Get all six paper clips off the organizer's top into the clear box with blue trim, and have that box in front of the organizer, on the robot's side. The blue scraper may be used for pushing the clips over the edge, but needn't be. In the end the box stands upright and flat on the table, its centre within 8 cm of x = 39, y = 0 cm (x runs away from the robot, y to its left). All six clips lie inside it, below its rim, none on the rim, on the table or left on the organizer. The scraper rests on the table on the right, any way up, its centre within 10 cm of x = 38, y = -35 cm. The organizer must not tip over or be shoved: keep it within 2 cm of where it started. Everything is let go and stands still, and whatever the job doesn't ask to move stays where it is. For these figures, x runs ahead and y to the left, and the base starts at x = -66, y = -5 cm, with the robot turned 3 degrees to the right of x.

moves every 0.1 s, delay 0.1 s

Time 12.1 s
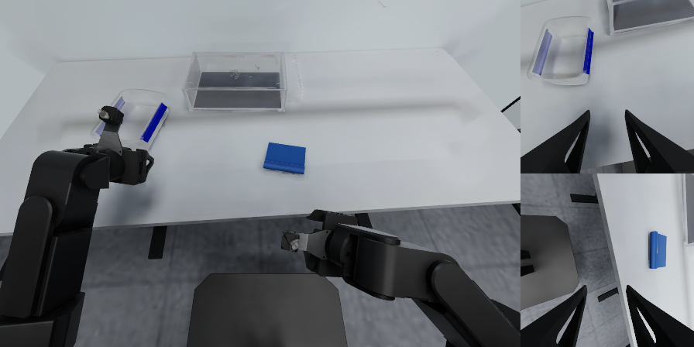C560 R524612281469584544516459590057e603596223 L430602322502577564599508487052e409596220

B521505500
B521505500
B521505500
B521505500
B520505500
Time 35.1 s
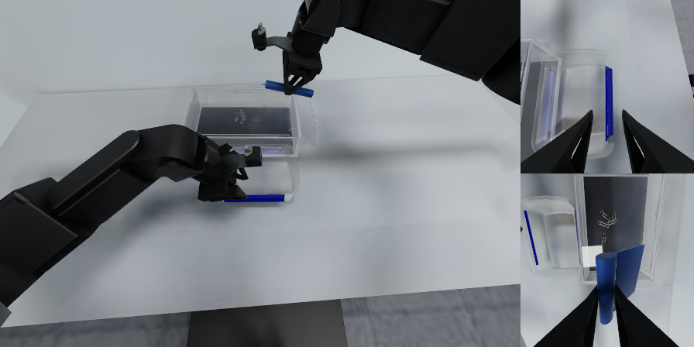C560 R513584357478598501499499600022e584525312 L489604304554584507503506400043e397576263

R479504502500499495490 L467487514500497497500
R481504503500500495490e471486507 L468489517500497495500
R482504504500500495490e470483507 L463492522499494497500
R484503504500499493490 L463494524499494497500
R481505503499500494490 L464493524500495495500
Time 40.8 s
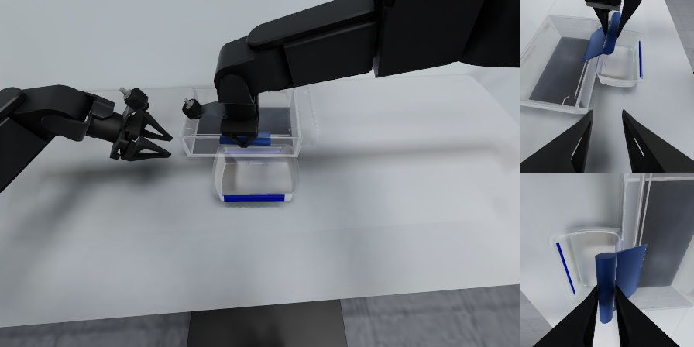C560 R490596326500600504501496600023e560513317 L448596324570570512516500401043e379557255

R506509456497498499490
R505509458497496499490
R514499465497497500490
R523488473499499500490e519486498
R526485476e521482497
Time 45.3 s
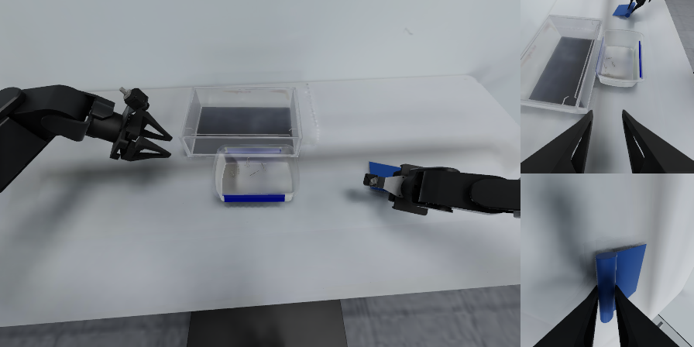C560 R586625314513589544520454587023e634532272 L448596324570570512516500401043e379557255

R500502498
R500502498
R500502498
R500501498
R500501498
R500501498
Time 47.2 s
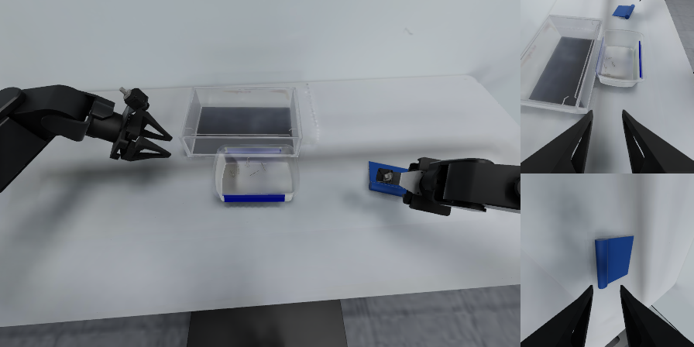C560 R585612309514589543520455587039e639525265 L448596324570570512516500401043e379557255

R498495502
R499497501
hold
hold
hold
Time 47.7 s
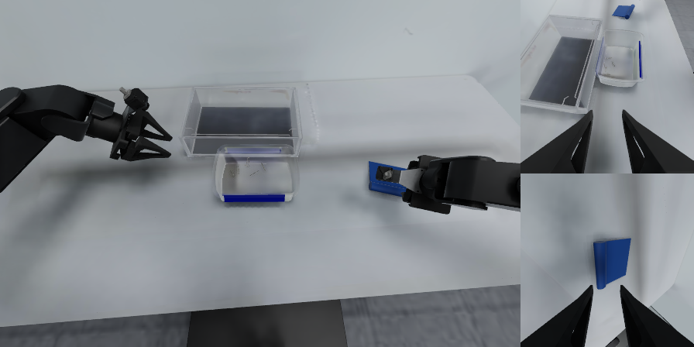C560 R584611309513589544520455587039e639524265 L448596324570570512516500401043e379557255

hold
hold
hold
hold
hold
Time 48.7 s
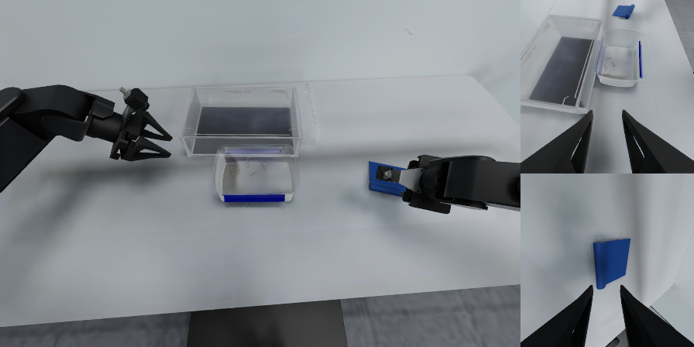C560 R584611309513589544520455587039e639524265 L448596324570570512516500401043e379557255

done
